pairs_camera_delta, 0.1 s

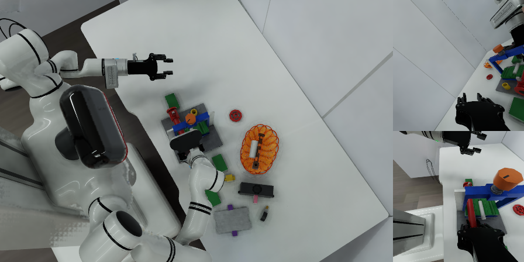R -27 57 1328, -19 -21 96, 92 -39 10, 23. L -95 -217 1307, 99 -4 14, -4 86 50, 36. Camera 1347, -1 -27 -96

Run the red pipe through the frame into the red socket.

R: position x=+0 y=+0 z=+0 grip=+10 | L: position x=+0 y=+0 z=+0 grip=+1
